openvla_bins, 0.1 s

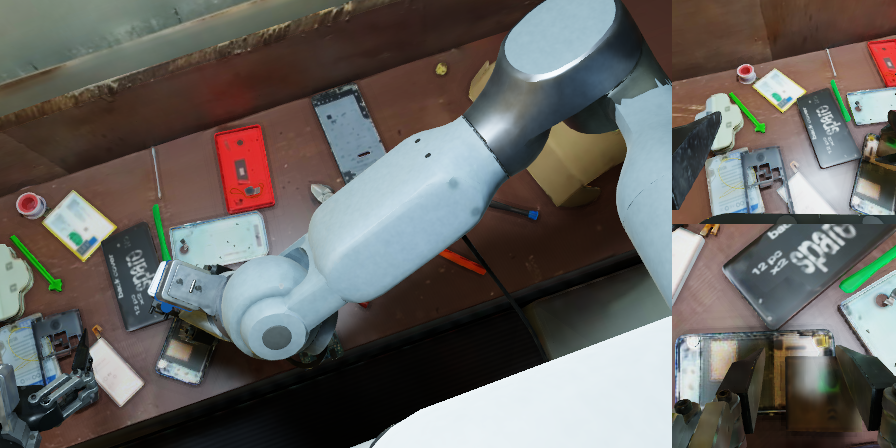R -186 103 997, -42 8 90, 31 -92 23, 48. L -314 115 818, -5 -65 76, 100 -7 0, 101. Camera 1029, 0 -24 -97

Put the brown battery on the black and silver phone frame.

135 129 130 127 128 128 168 128 128 128 128 128 128 255
